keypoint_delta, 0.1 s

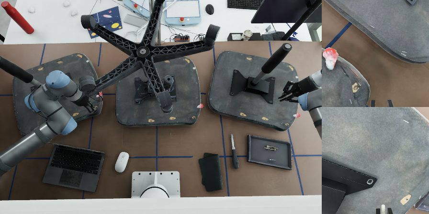R 663 972 378, -43 89 -17, 22 -8 -97, 13. L -376 989 326, 16 98 -9, 63 -18 -75, 21. Camera 1131, 0 95 32, 100 0 0

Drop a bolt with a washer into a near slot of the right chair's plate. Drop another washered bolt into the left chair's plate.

R509534515480486494476492519 L546494415545487533555488528
